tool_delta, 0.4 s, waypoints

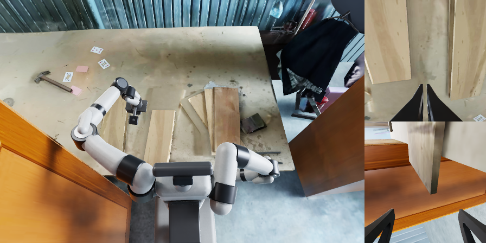R -76 1261 271, -94 35 0, 35 94 -2, 77. L -255 1040 593, -12 99 2, -99 -12 6, 4. Camera 1292, -1 89 46, 100 2 0

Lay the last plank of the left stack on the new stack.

R525488545501509502501 L500500500500500500501
